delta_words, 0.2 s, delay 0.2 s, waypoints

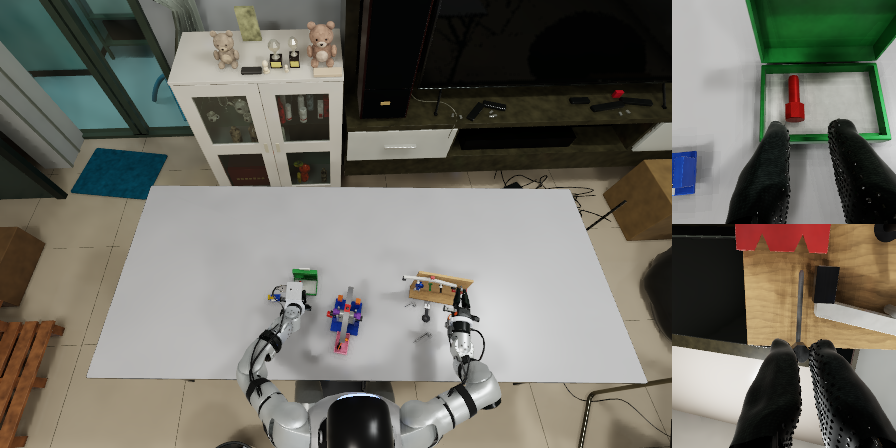R 392 1023 335, 21 12 97, -98 1 21, 9. L -123 1133 372, 6 65 76, 100 -1 -7, 20. Camera 1169, 0 87 49, 100 0 0

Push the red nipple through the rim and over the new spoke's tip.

R right 0 tipaway 1 close 9 L left 3 down 13 away 13 tipleft 1 close 1
